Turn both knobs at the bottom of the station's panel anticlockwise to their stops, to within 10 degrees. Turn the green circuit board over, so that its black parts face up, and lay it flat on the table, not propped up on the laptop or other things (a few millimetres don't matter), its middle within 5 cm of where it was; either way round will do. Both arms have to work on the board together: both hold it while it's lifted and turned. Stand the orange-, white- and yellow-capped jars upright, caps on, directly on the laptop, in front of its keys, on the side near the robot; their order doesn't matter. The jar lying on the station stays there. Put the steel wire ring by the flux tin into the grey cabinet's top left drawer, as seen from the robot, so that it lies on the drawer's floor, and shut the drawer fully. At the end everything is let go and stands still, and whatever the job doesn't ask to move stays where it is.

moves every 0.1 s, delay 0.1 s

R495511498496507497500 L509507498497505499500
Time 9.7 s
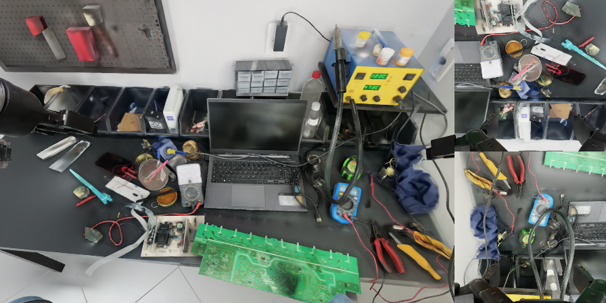C551 R602587314506588548400501510088 L421585334504587550400500508088

R490523496493515495500 L518514496495509498500
R482542493487527490500 L534527493490518496500
R478552490484534488500 L543535491487523495500
R473561490481539485500 L553542489484529494500
R473564489480540485500 L555544488483530494500
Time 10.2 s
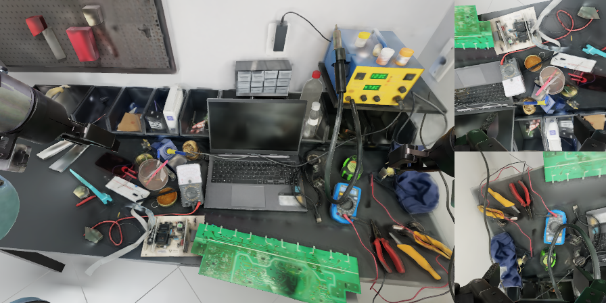C551 R595602311531592526411518542088 L434595331520591535405508531088

R473567491480539485500 L556546488482531494500
R474566492481538486500 L556546488482530494500
R476566494483536487500 L555548489482531494500
R477566495483535487500 L555548489483531494500
R477569496483534487500 L553549491484529494500
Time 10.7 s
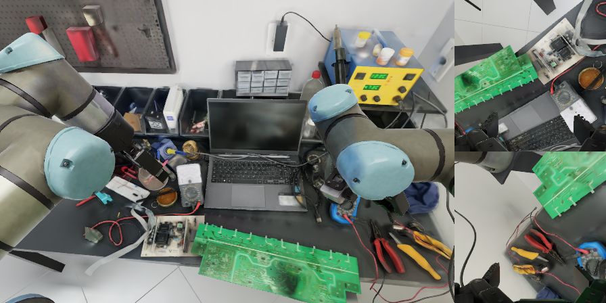C551 R584630307550584477451549572088 L457614326536593499428528564088

R476571497483534487500 L552548491485527494500
R478568498485531488500 L550549492485526495500
R479564499486529489500 L549550493485526495500
R484547499489522492500 L548551494485526495500
R489534499492516494500 L548552494485526494500
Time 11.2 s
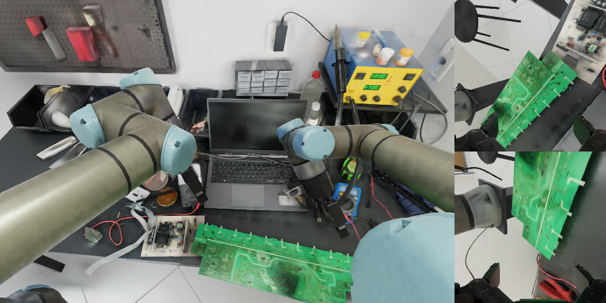C551 R573663306539560430505574567088 L483639322533583456468554578088

R495514500497507497500 L548552494486526494500
R498506500499503499500 L548553495486526495500
L544549496487524495500
L540545496487522496500
L529532496491515497500
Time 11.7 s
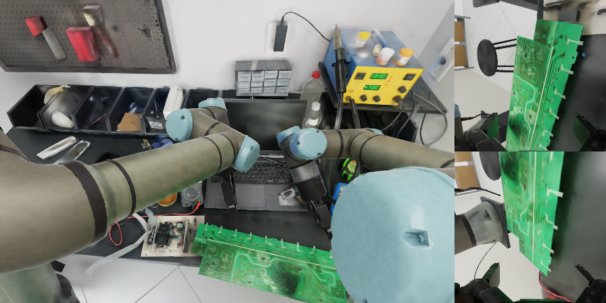C551 R571669305534555424515577562088 L504662320516568429504572569088

L521523497493511498500
L509511499497505499500
L504505500
hold
hold
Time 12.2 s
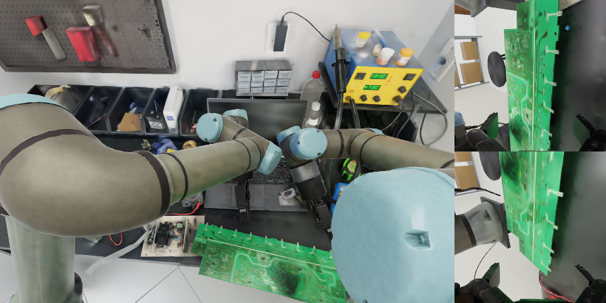C551 R571669305534556424515577563088 L511670319508562422514577562088

hold
R499509496500500500460 L500509496500500500460
R498518492500500500460 L499518492500500500460
R497524488500500500460 L498525488500500500460
R496524487499500500463 L498525487500500500465
R497519487499500500479 L498520488500500500481
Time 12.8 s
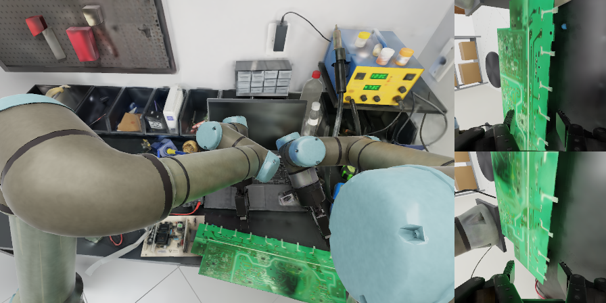C551 R570675303533556424515576563051 L510676316508562422514577563049

R497516488499499500487 L498515489500500500488
R497511489 L498510490
R497510489 L498509490
R498509489 L498508490
R498509489 L498507490
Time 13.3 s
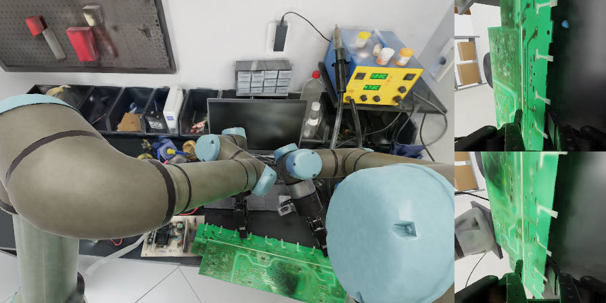C551 R569681298534556424514577563034 L509682311508562422514577563033

R498505493 L499504494
R499502496 L500501498
hold
hold
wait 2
R499501499500500500467 L500500500500500500467
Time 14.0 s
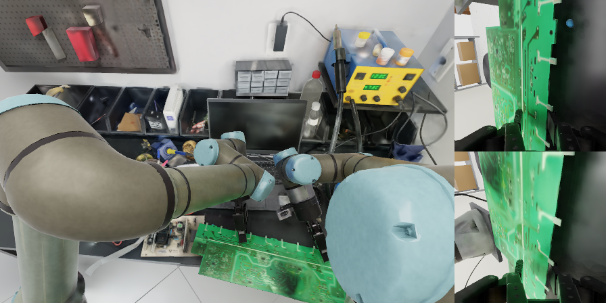C551 R569683296534556424514577562034 L509683309508562422514577563033

R499501500500500500467 L500500500500500500467
R500500500500500500467 L500500500500500500469
R500500500500500500483 L500500500500500500482
R500500500500500500483 L500500500500500500482
R500500500500500500483 L500501500500500500482
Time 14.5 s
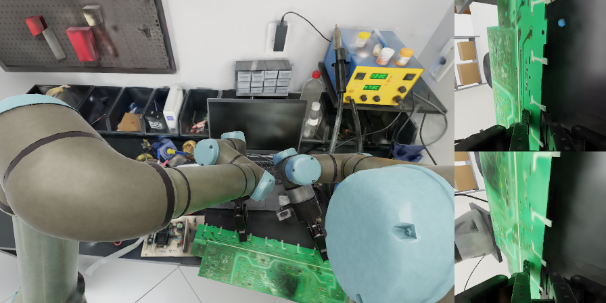C551 R569683296534556424514577563017 L509683309509562422514577563018

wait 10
R499492497 L499493497
R499484494 L499485494
R498478491 L498478491
R498477490500500500487 L497478490500500500485
R497475488500500500489 L496476488500500500488
R496473486500500500492 L496474486500500500490
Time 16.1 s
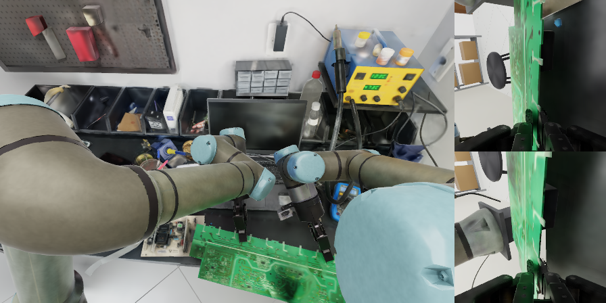C551 R568675292534556424514577562008 L508675306509562422514577563009

R497467485501500500494 L497467484501500500493
R498463486502500500500 L498462484502499500495
R501469497514495499500 L499465486514495499500
R503479508524490499500 L500472488524490499500
R505483518532487498500 L501476490532487499500
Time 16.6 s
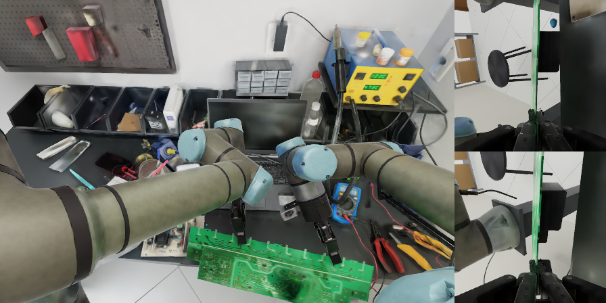C551 R568661288537563431512570570003 L507660300512569429512570570003

R506481519531487499498 L503476491531487499497
R506479521532488499498 L504478492531488498497
R505478522531487499498 L504480493531488498497
R504481523531488498498 L504486494531488499497
R503483522531487498498 L504490494531487499497
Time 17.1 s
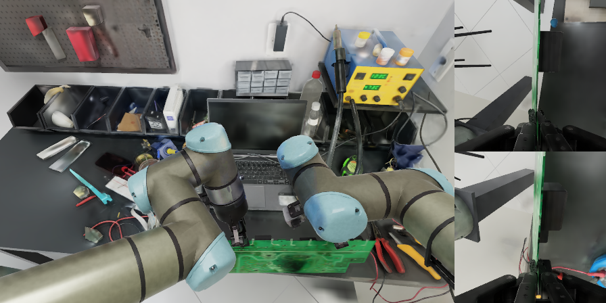C551 R570652298547585479496526596003 L509650296524594475496526596003

R503492518532491500498 L504498499532491500497
R502497515533495501498 L503502504533495501497
R502511512533499503498 L501513509533499504497
R501519511533500504498 L500520510533499504497
R500525508532500505498 L500525509532500504497
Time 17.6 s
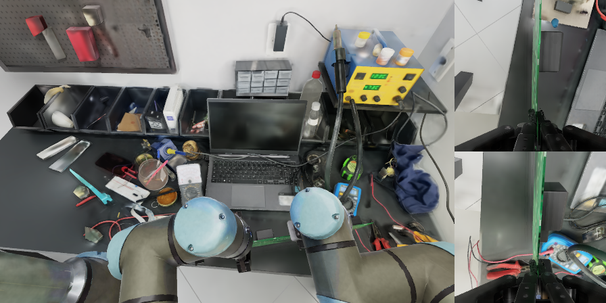C551 R571651305546584529486475596003 L510651297522594528486475596003

R500524507531500504498 L500525507531500504497
R501520499519500502498 L500520500519500503497
R502517493508500501498 L501516493509500501497
R502512488 L502511489
R502512487 L502511487
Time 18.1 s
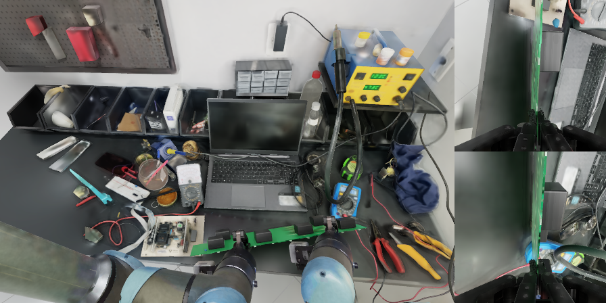C551 R571661306542572555488444582003 L510661297518580557488445582003

R502507491 L501506492
R501504496 L500503497
R500502498
R500502498
R500502498
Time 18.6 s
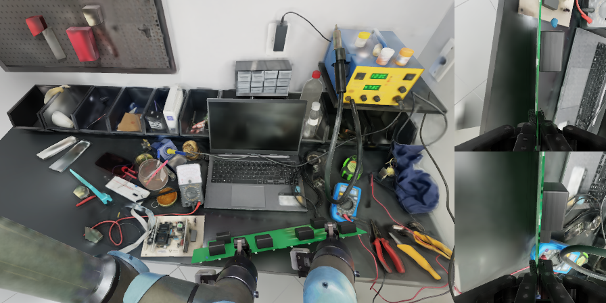C551 R571662303542572555488444582003 L511663295518580557488444582004

R500502499
R500502499
R500502499
R501504495498500500498 L500503496
R501507492497500499498 L501505493501500501497
R502511485494500499498 L502509487
R503514482493500499497 L502511484502500501497
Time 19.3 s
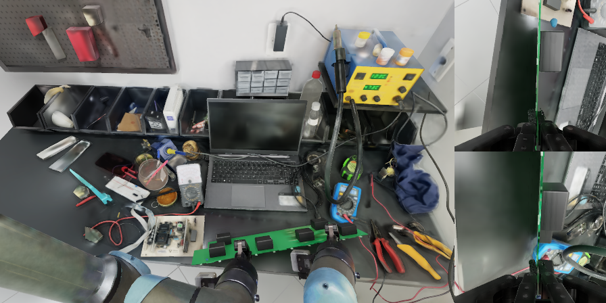C551 R571663302543572554488445583004 L511664293518580558488444582004

R503517479491500499500 L502515480502500500496
R503518479491500499495 L503517479503500500495
R503519480490500498493 L502519481
R502519482491500499492 L502519483503500501493
R502519486491499499490 L502518486502500501492
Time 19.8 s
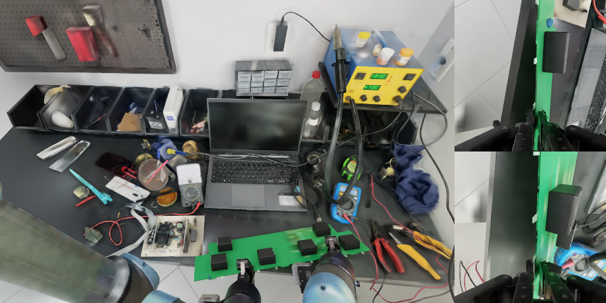C551 R573669294544578545488455589011 L512670286517578561488441580008

R502518487492499499489 L502518488503500501491
R501515491493500499488 L501514492501500500490
R501512492495500499487 L501512494
R500507496497500500486 L500506497
R500504498 L500503497
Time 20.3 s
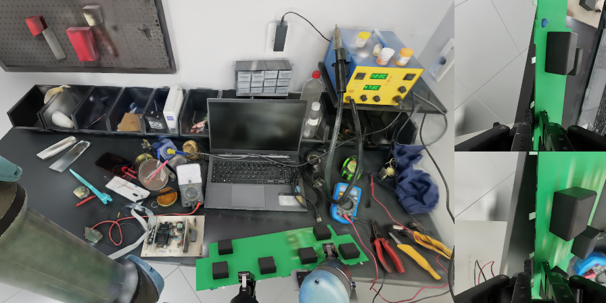C551 R573676289545581537486466593015 L513678281517576563488438578012

hold
hold
hold
hold
R500503498498500499515 L501502498501500500490
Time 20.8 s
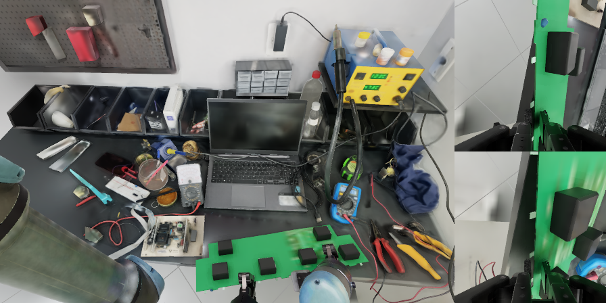C551 R573677289545582536486466593015 L513678281517576563488438578012

R500505497497500499515 L501504497
R500509496496500499515 L501508496
R500510496496500500512 L501510496501501500490
R501511497496500500500 L500513495
R501511496495500500500 L500512496502500501490
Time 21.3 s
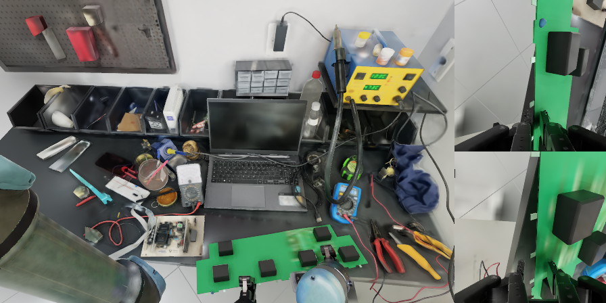C551 R573680288546583532486471595030 L513681280517575564489437577013

R501510497496500499500 L500510496
R500507498497500499500 L501508497
R500503500 L501505498
L500503498
L500500499
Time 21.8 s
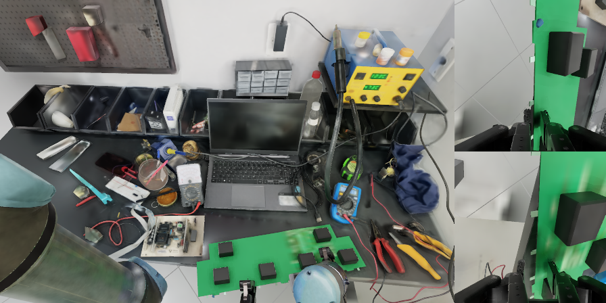C551 R574683286547584528486476596030 L513685279516574565489436576014

hold
hold
hold
R500499500500500500509 L501500496500500500514
R500499499500500500509 L501499494500500500512
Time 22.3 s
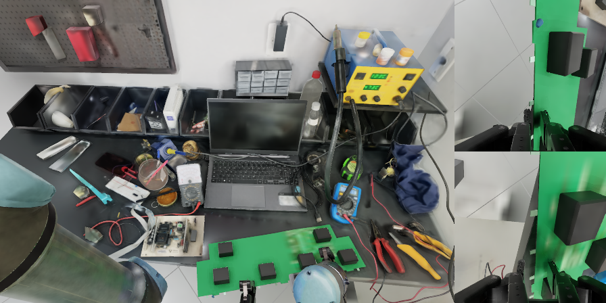C551 R574683286547584528486476596030 L513685279516574565489436576014

R500498498500500500509 L502498491500500499512
R501498497 L502497491500500499509
R501489497 L501489493
R501482498 L500482497
R500467502493500499500 L500471504494501499500
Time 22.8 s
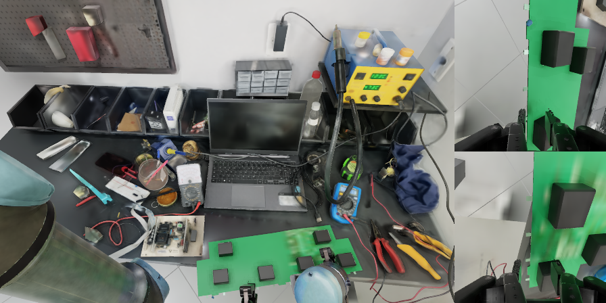C551 R574682285547584528486476596039 L513683276516574565489435576026

R500461504487500498500 L499466509489501499500
R505450514492504503500 L496460523486495495500
R510448522501509509500 L493460532488489493500
R517442532509514515500 L490459547490483489500
R519440536512515516500 L488458553492480488500
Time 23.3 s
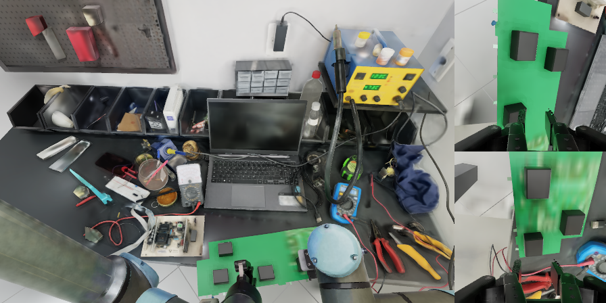C551 R576661291543588519494482598039 L512666284517582554478450584026

R521439539514516517500 L487458558493478487500
R520439539514516517500 L487458558493477488500
R520439539514516517500 L487458558493478488500
R520438538514516517500 L487458558493478487500
R520439539513517516500 L488459558493478487500
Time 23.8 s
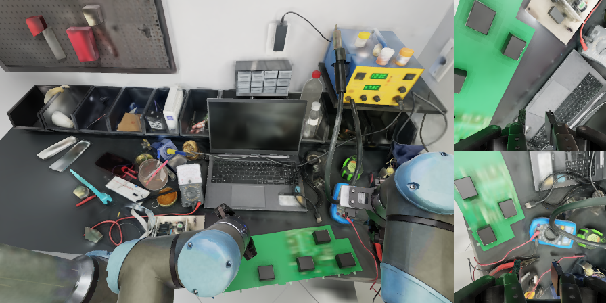C551 R585633309524592530525464590039 L506646311516585550441468574026

R520439539513517517500 L489460559492477487500
R519443541513516517500 L491463560492477488500
R520445541514516517500 L492466560492478488500
R519451544514516517500 L495470562493478488500
R519454546514517517500 L497472563494479488500
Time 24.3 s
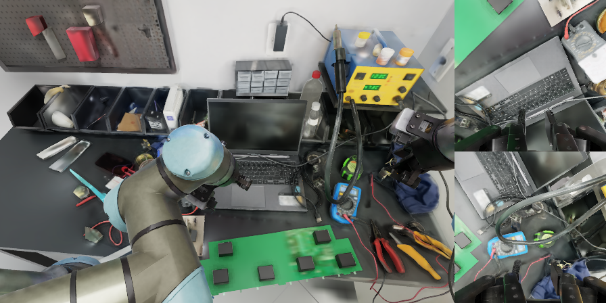C551 R594606328509589545557458570039 L501629338516588545414490550026

R519458553511520517500 L500476565500484491500
R521459558508524518500 L501479566506490495500
R521464563506526519500 L504483568509493498500
R520468565506526519500 L506485569509494498500
R519475568506526519500 L509488570509494498500
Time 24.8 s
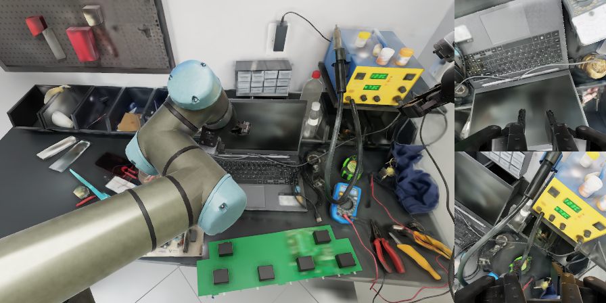C551 R604587354504582557588470538039 L502618368516584552405499531026

R519477569507526519500 L511490571509494498500
R517481565506525517500 L513493572509493498500
R516482560506523516500 L513494572509493497500
R512487544504517512500 L513495572510493498500
R509491531503511509500 L512494572510494498500
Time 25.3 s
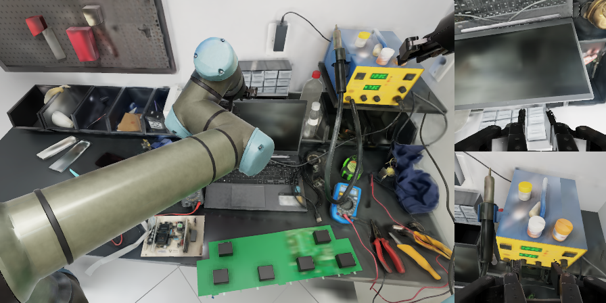C551 R612577384505577563600495498039 L507613401513574566402499521026

R503496514501505504500 L512495566509494498500
R501498506 L510496561507494498500
L508498544505496499500
L505499532504497499500
L502500514
